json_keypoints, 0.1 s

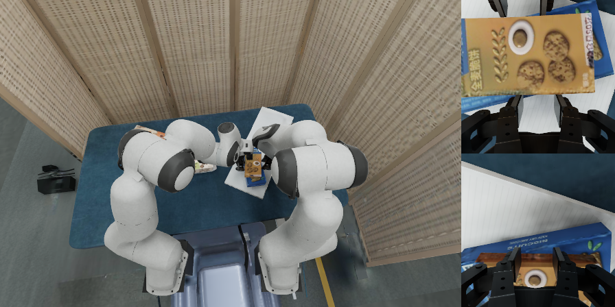R 434 -214 72, 2 29 -96, -100 10 1, 36. L 428 -100 66, -3 -25 -97, -99 10 1, 35. Camera -118 -22 1135, 50 -1 -87, -1 -100 1
{"right": {"points": [432.1, -248.2, 186.5, 461.7, -216.5, 71.2, 406.3, -211.1, 71.9]}, "left": {"points": [431.8, -69.0, 181.7, 400.5, -96.7, 65.9, 455.4, -102.3, 65.5]}}

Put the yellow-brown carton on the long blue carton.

{"right": {"points": [432.6, -245.0, 183.7, 463.3, -213.2, 68.8, 408.3, -208.0, 68.8]}, "left": {"points": [440.0, -82.0, 177.2, 408.4, -111.7, 61.9, 463.4, -117.9, 61.7]}}
